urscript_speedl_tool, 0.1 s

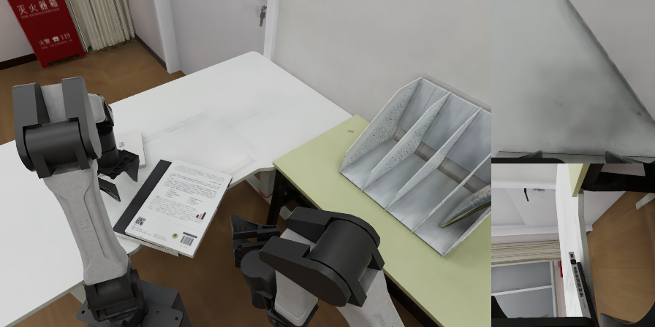R -14 664 382, -12 20 97, 4 98 -20, 59. L -307 687 513, -13 99 -3, 35 7 94, 74. Camera 716, 2 75 66, 100 -2 0

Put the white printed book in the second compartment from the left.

speedl(in_tool([-0.019, 0.022, 0.008, -0.04, -0.05, 0.00]), a=5) # right
rq_move(54) # right
speedl(in_tool([0.013, 0.004, -0.003, -0.01, 0.03, -0.03]), a=5) # left
rq_move(0) # left
